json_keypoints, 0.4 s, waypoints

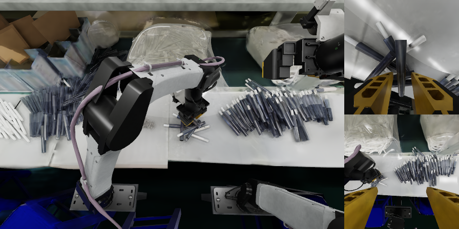R 267 -264 318, 48 2 -88, 2 -100 -2, 94. L 279 -67 45, -12 -7 -99, 62 -78 -2, 33. Camera 11 2 573, 48 2 -88, 2 -100 -1
{"right": {"points": [209.9, -266.7, 423.8, 266.1, -207.0, 319.3, 268.3, -321.0, 317.6]}, "left": {"points": [293.4, -58.5, 163.6, 295.6, -87.8, 44.2, 262.4, -46.1, 45.3]}}

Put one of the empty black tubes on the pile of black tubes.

{"left": {"points": [293.2, -58.3, 162.9, 284.9, -74.6, 43.9, 272.5, -58.9, 44.3]}}
